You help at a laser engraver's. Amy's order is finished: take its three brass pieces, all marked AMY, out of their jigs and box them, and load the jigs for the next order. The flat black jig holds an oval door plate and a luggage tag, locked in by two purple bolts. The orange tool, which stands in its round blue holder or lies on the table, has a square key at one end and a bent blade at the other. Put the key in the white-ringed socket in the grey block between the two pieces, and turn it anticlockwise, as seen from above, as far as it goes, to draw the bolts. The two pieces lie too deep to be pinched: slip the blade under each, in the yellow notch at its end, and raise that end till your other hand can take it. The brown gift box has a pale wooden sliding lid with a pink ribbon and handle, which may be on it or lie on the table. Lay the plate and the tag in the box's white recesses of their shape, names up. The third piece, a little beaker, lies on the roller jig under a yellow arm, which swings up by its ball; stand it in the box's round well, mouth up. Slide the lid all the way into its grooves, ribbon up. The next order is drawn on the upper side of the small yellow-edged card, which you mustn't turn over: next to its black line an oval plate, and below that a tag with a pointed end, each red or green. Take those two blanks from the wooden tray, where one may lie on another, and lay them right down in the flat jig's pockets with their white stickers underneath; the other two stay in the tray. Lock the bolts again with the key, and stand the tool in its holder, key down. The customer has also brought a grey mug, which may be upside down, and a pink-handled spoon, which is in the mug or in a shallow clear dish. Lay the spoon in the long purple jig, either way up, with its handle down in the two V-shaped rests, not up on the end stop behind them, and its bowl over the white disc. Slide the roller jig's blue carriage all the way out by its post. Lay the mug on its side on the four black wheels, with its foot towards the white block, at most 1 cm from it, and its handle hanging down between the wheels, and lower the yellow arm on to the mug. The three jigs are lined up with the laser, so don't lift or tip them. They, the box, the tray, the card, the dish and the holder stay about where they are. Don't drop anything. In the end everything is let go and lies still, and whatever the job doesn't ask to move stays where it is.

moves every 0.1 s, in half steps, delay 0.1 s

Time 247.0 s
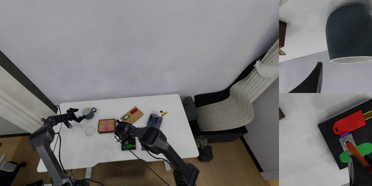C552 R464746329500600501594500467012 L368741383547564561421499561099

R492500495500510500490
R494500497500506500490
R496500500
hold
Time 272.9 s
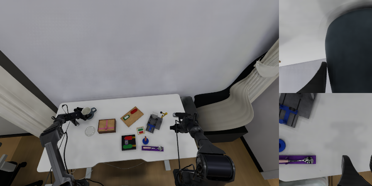C552 R557712335500597525600500499030 L375752393547564561421499561089

L500500498500500500460
L500500498500502500460
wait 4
L498478496
L498454496
L528438500505510508490
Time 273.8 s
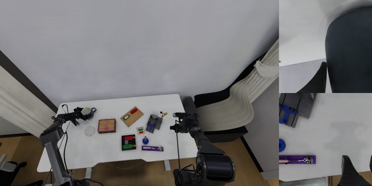C552 R557712335500597525600500499030 L375752393547565560421499562089

L555422509513518515490
L597412520526534528490
L632410529537546539490
L653414521540554544490
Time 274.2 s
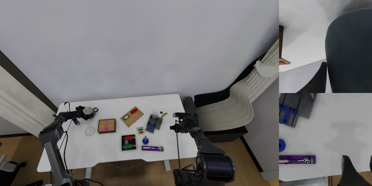C552 R557712335500597525600500499030 L383746391547567557430489571089

L659416514542554544490
L653418499544554546490
L647418491546554546490
L642420478546556546490
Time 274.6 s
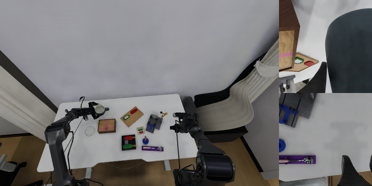C552 R557712335500597525600500499030 L410738391549568554463461584089

L639422468546556546490
L638430456546558548490
L635438449544562548490
L637454452540566548490
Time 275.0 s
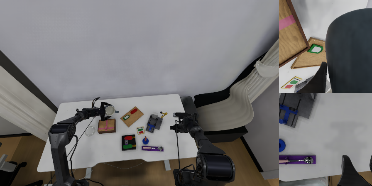C552 R557712335500597525600500499030 L433731384550570551506439579089

L638466456536568547490
L637480466532568549490
L637490472530568549490
L634490485534566549490
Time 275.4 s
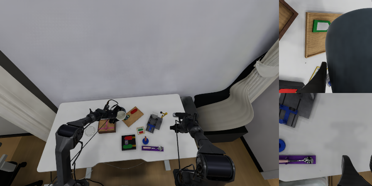C552 R557712335500597525600500499030 L457730374550576541551436557089

L631494491536562547490
L631488495544560546490
L633480499549558542490
L643466500557556537490
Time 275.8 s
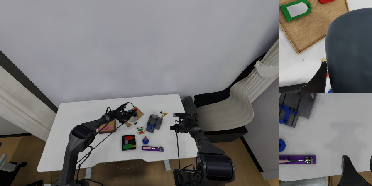C552 R557712335500597525600500499030 L479734369543584533583449521089

L650452501562556531490
L649444497562550523490
L647440495561546515490
L618462504550534506490
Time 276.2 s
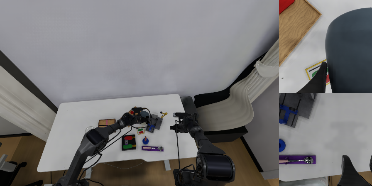C552 R557712335500597525600500499030 L498735365537584539593466485089

L593486512538524497490
L569504516525512490490
L557516509515508487490
L550494506511506487490
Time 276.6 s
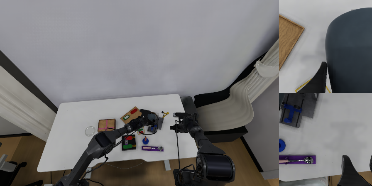C552 R557712335500597525600500499030 L509740366536580549592479466089

L542470508511506487490
L538470501509506487490
L536470499507506487490
L536470499507506487490
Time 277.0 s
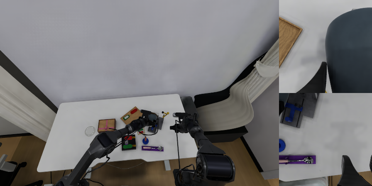C552 R557712335500597525600500499030 L510742367537579550592479466089

L536468499509506487490
L534470499507506487490
L530472499507504489490
L522472498505504492490
L514476501504502494490
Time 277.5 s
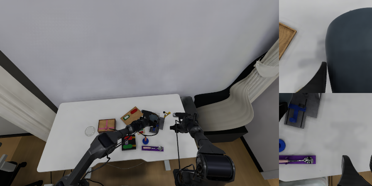C552 R557712335500597525600500499030 L513741366540577550590477463089

L506480504
L501482508
L499484508
L499486506
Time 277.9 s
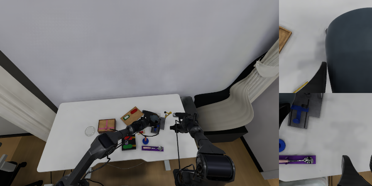C552 R557712335500597525600500499030 L515741366541576550589476462089

L497488506
L498494504
L498496504
L498496504
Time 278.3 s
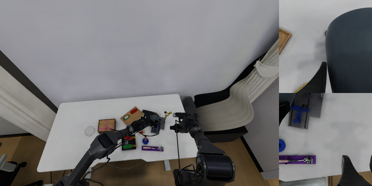C552 R557712335500597525600500499030 L515739366542575551589475462089

L498496504
L498498504
L498498504
L498498502
L498498502
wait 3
L487498507
L477500512
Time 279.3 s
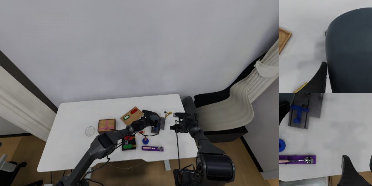C552 R557712335500597525600500499030 L515739366542575551589475463089

L471500516
L467508511
L453510508496498506490
L443508505493498507490
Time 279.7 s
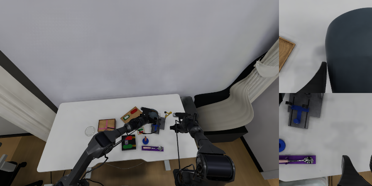C552 R557712335500597525600500499030 L514733370545572553588474461089

L437498509491498507490
L435488510491498507490
L426488524493492507490
L415494533491486507490
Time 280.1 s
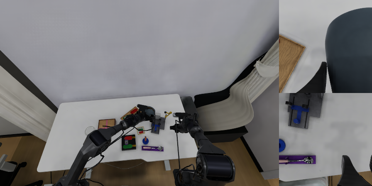C552 R557712335500597525600500499030 L506726373544572554589474462089

L406504544489478507490
L397510551489474507490
L395512555489472507490
L396506561489472507490
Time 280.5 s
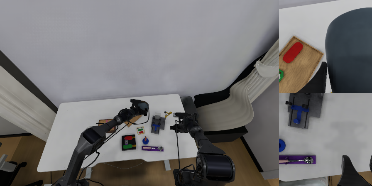C552 R557712335500597525600500499030 L493721382538572558592473472089

L400498564492472505490
L402496562492472505490
L418508547492478505490
L433520532489482507490
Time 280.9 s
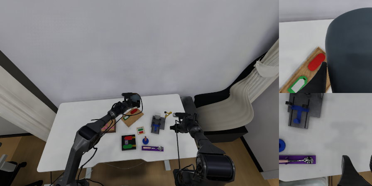C552 R557712335500597525600500499030 L478714394529571564595472487089

L457536512489490507490
L476548498489494507490
L487552491489498507490
L489552489489500507490
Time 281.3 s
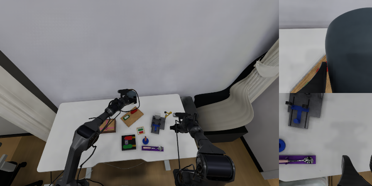C552 R557712335500597525600500499030 L473711398525571566596472493089

L491552489487500507490
L491552489487500507490
L491546489489500507490
L493528493494500503490
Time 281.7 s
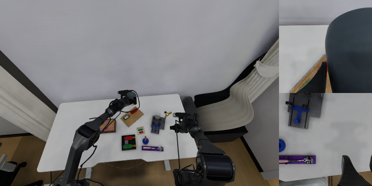C552 R557712335500597525600500499030 L472715397524573564596474494089

L494512497
hold
hold
hold
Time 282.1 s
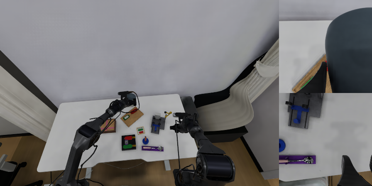C552 R557712335500597525600500499030 L471717397523575562597475494089

hold
hold
L502496500
L502496502
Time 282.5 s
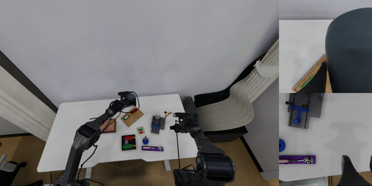C552 R557712335500597525600500499030 L471718397523575562597475494089

L502496502
L502496502
L502496500
R481518508498502500510 L502496500
R463538515498504500510
R438568525498508500521
R421588531496512502517
R413598535496514502525
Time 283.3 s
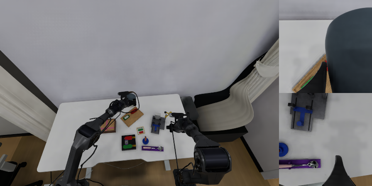C552 R552716337501597524600500497048 L471718397523575562597475494089

R411598536498514502517
R410594544500514502521
R408594548500514502514
R412588545500514502507
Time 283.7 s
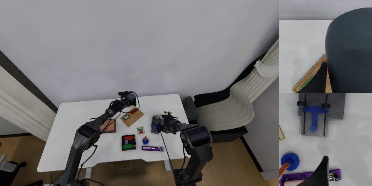C552 R537735342503598520599499488082 L471718397523575562597475494089

R416582539500512502500
R433564530500510502500
R448548524500508502500
R469528515
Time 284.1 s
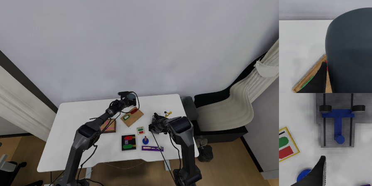C552 R526748348504598519598499481086 L471718397523575562597475494089

R481514508
R490506505
R490504505
R492504503
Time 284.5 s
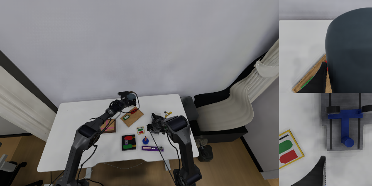C552 R524750349505598519598500479086 L471718397523575562597475494089

R492504503
R494502501
R496502502
hold
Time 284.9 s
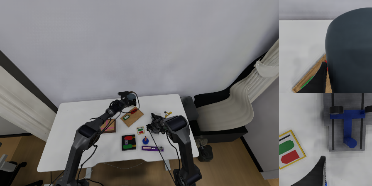C552 R523751349504598519598500480086 L471718397523575562597475494089

hold
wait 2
R501524506
R503548514
R505562516
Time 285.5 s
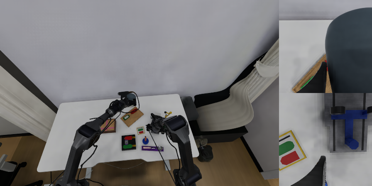C552 R522753349505598519598499480086 L471718397523575562597475494089

R505562516
R507550517
R507540515
R507522511
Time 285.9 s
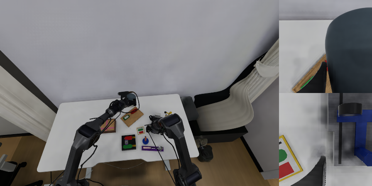C552 R522763351504598519598499481086 L471718397523575562597475494089

R505508506
R506502504
R506500503
R506500503
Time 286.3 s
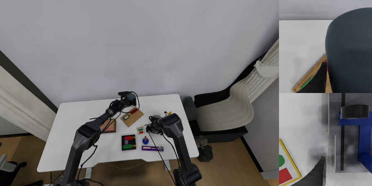C552 R522765352504598519598499481086 L471718397523575562597475494089

R508500503
R506500501
hold
hold
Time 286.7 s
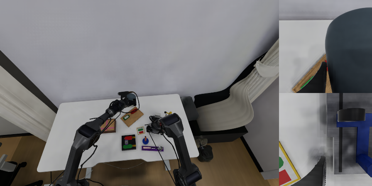C552 R523765352504598519598500480086 L471718397523575562597475494089

R502500500500500500460
R502500500500500500460
R502500498500500500460
R500500498500500500460
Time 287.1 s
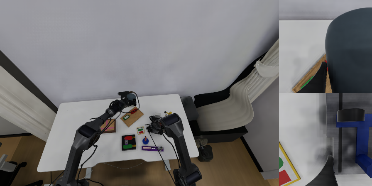C552 R523765352504598519598500480068 L471718397523575562597475494089

R500500498500500500460
R500500498500500500460
hold
hold
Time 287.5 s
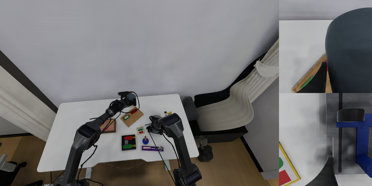C552 R523765352504598519598500480068 L471718397523575562597475494089

hold
hold
R492500501500504500490
R484500505500506500490
R477500508500510500490
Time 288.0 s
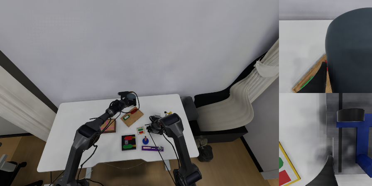C552 R523765352504598520598500480068 L471718397523575562597475494089

R471498514500512500490
R469498515500512500490
R467498515500510500490
R467498513502508500490
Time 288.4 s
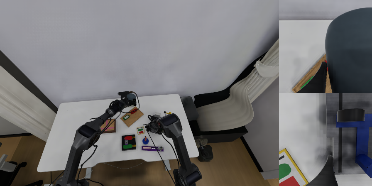C552 R521765354506598519596500473068 L471718397523575562597475494089

R467498513502508500490
R467498515502508500490
R464498517500508500490
R462498517500508500490
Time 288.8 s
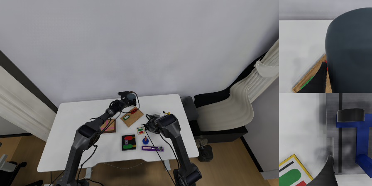C552 R517765355508598518594499466068 L471718397523575562597475494089

R463498515500506500490
R471498510
R479498506
R484498505
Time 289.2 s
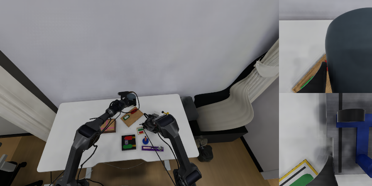C552 R514765357509598518592499460068 L471718397523575562597475494089

R484498505
R484498505
R484498505
R488498503502494500490
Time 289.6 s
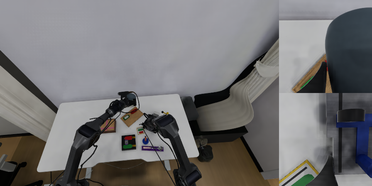C552 R514765357509598518592499460068 L471718397523575562597475494089

R490500501
R492500499
R494498499
R496500500
